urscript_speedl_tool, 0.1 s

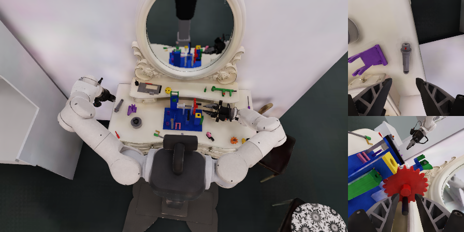R 206 1120 646, -95 13 29, 3 -87 49, 29. L -392 1102 703, 17 95 27, -94 7 33, 40. Camera 1242, 1 88 47, 100 -1 0

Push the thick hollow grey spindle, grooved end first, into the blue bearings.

speedl(in_tool([0.000, 0.000, 0.000, 0.00, 0.00, 0.00]), a=5) # right
rq_move(169) # right
speedl(in_tool([0.020, 0.003, 0.081, 0.00, 0.00, 0.00]), a=5) # left
rq_move(129) # left
